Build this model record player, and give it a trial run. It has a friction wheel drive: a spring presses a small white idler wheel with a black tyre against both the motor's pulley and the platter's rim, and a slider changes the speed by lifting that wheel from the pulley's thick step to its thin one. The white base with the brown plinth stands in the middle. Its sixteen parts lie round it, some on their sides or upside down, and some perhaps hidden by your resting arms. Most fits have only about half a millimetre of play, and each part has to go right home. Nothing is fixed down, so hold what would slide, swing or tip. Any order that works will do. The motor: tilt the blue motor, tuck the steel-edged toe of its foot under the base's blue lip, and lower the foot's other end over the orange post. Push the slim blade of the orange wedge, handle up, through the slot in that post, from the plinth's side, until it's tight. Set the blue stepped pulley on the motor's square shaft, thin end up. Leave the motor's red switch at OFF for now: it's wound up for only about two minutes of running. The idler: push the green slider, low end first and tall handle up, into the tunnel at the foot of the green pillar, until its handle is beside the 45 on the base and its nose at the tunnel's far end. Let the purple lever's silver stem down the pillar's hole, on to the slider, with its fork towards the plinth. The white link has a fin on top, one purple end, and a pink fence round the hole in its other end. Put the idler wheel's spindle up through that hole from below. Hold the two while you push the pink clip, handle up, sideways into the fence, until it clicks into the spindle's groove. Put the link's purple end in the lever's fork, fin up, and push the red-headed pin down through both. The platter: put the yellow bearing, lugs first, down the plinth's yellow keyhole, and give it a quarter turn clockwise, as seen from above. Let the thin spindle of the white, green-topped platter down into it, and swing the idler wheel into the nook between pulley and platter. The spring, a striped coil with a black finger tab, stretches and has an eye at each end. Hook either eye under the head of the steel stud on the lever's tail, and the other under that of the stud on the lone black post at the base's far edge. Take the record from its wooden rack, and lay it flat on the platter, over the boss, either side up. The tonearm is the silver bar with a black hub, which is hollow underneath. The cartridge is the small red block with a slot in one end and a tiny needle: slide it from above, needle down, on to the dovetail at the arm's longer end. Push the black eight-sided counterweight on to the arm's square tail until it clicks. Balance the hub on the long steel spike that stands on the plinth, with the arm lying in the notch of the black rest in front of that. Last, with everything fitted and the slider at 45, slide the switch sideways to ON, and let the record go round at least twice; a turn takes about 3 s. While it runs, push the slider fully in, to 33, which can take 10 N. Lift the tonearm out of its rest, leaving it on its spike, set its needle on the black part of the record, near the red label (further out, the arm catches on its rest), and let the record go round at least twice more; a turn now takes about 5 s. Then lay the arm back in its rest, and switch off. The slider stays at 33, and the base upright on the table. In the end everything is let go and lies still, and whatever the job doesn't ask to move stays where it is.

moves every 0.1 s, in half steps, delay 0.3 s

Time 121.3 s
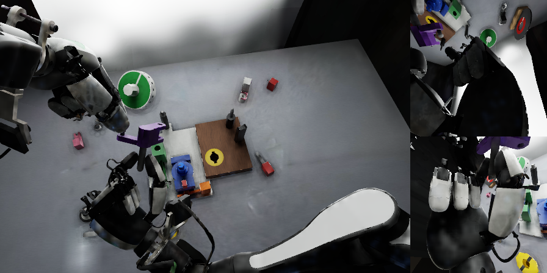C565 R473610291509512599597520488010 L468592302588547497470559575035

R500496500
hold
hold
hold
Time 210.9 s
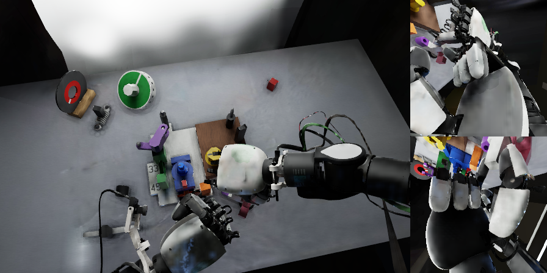C565 R520644284482585451594500465020 L501633275542585533581449528024

L457492514481480479506
L457492514481478479505
L459492516479478477506
L461490516479480477505
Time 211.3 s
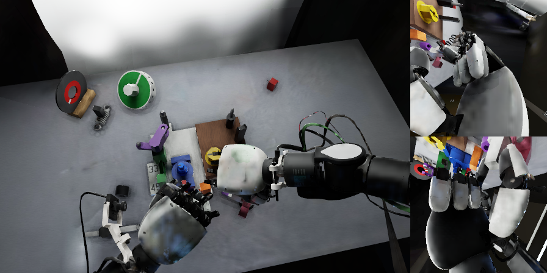C565 R520644284482585451594500465020 L494632278551582527569443545026

L460490520481480479506
L460490520481478479506
L462490523481478479506
L462490521481480479505
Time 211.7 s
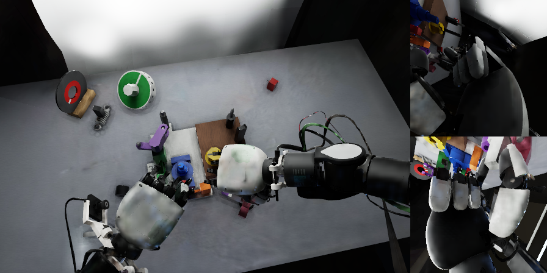C565 R520644284482585451594500465020 L486631281562576521548442566029

L462490525481480479505
L460492526481480479505
L461492528481480479505
L463494529479480479500
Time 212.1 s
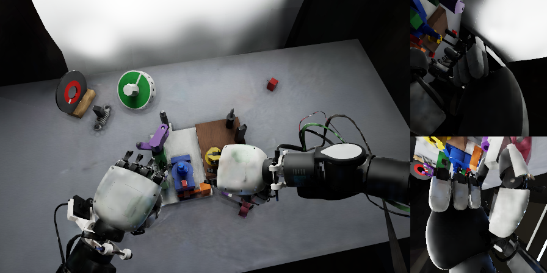C565 R520644284482585451594500465020 L480630284570568521530446578030

L463492533479480479500
L465492533481480481500
L468492536481478481500
L472494538479480479500
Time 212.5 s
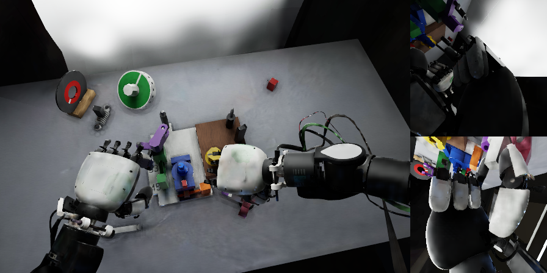C565 R520644284482585451594500465020 L473630289579557521507458590032

L480494539479480477500
L482494542479480477500
L490494539483482479500
L495494536486486484500
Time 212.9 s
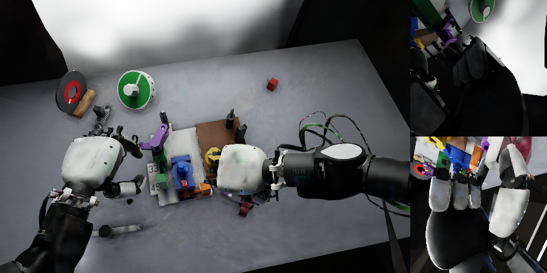C565 R520644284482585451594500465020 L467629295584548525487473596032

L499496530488488486500
L503498519493494491500
L506498513495496493500
L506500513493494491500
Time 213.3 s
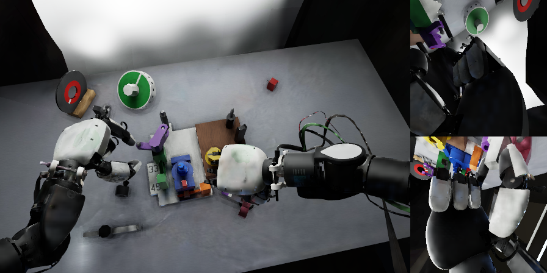C565 R520644284482585451594500465020 L464629302586540531472488595032

L505498517491494491500
L505498517491494491500
L505496519493494491500
L506498513495496493500
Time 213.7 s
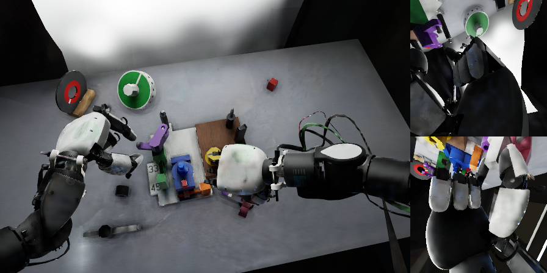C565 R520644284482585451594500465020 L465629305587537533467495594032

L505500507
hold
hold
hold
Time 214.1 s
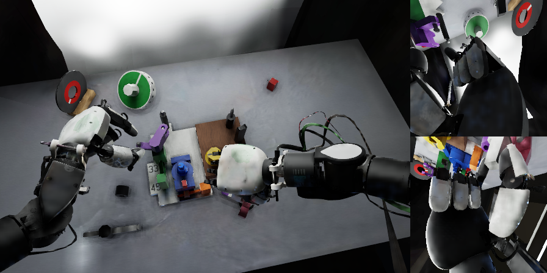C565 R520644284482585451594500465020 L465628308588534534463501593032

hold
L521506507
L538510514
L550512516
L537508508500500498500
L522514503
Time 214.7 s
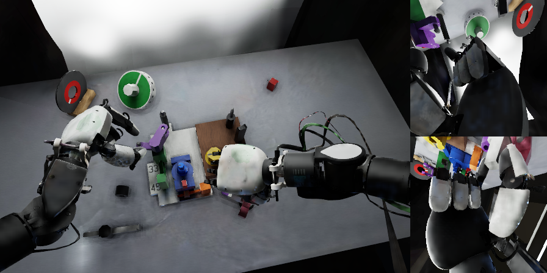C565 R520644284482585451594500465020 L466629308587534535463501593032

L512520502
L506524503
L502524500
L504520499
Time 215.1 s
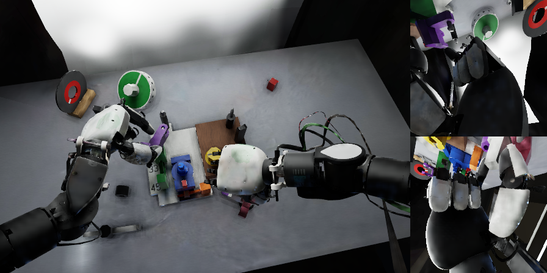C565 R520644284482585451594500465020 L474631310588533534463502593032

L502518498
L500518498
L500520498
L498518498
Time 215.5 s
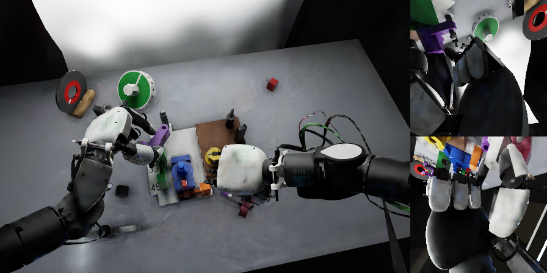C565 R520644284482585451594500465020 L474634311588533535463501593032

L498512498
L498506498
L498502500500500502465
L498502500500500502465
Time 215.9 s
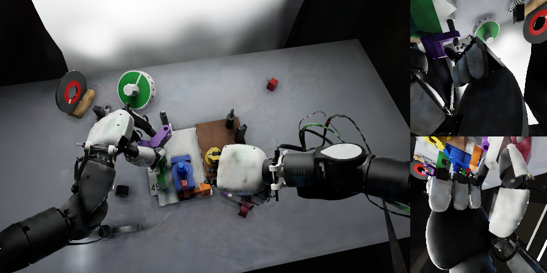C565 R520644284482585451594500465020 L474636311588533535463501593032

L500502500500500502478
L498502500500500502478
L500502500500500500478
hold
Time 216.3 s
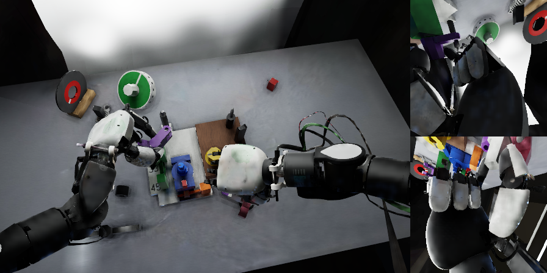C565 R520644284482585451594500465020 L474637311588533535463501593026

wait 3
L498500500500510502490
L496500499500520502490
L494500501500524500490
L494500501498524500490
L494500501498514502490
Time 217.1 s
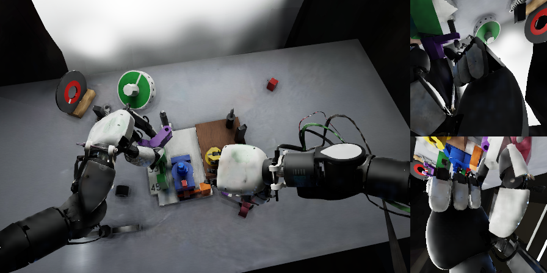C565 R520644284482585451594500465020 L474637311589533531466501594026

L494500501
hold
hold
hold
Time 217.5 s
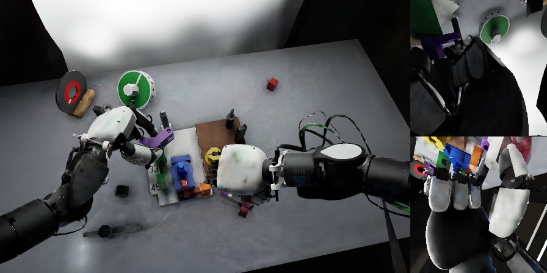C565 R520644284482585451594500465020 L474637311592533520479501598026

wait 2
R500480500500498500490
R500458500
R497438510507504507490
R493426521512510514490
R488424537509522520490
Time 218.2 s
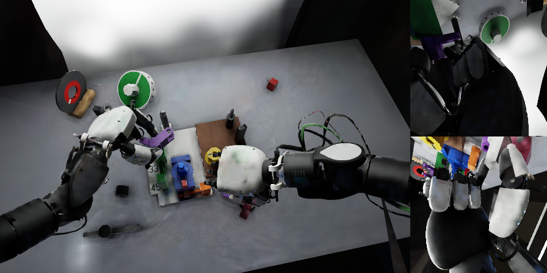C565 R520644283483584449594498465020 L474637311592534519479501598026

R482424550511530522490
R477434561507534519490
R470446562503532519490
R471456556504526515490
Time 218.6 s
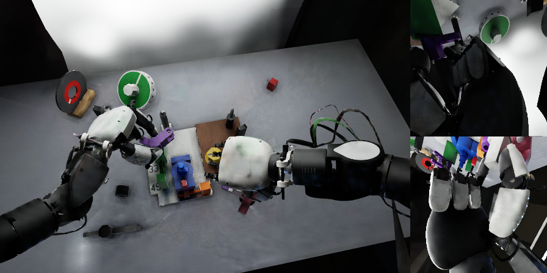C565 R519634287475586456591505459020 L474637311592534519479501598026

R465462555496524514490
R458462562494522513490
R456462566498520512490
R453464568496518512490
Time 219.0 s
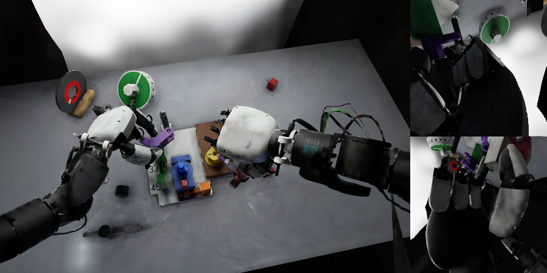C565 R517628297463587466581512443020 L474637311592534519479501598026

R449466567492516511490
R449468567495514509490
R442470564495508509490
R437474557491504509490
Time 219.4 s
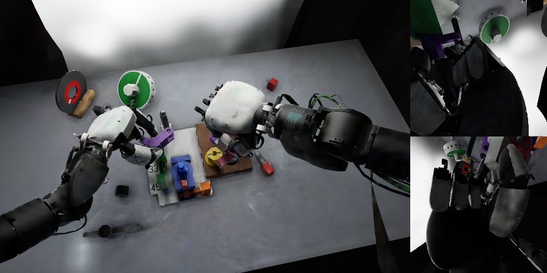C565 R512625307456584467573512433020 L474637311592534519479501598026

R438476547488502510490
R449476531488502514490
R457486514488500512490
R465494501486498510490
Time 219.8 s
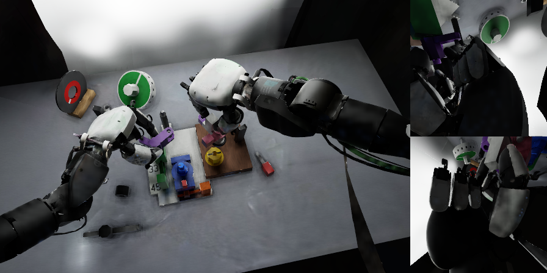C565 R504624319455583466569508428020 L474637311592534519479501598026

R474498498489498508490
R478498499491500507490
R484498502493502505490
R485496504495500505490
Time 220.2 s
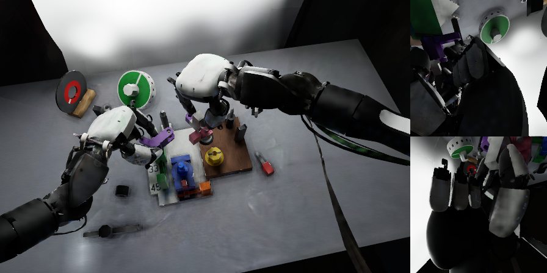C565 R497624320454578458571505430020 L474637311592534519479501598026

R485496506495500505490
R485494504495502505490
R487494506497502504490
R491490509
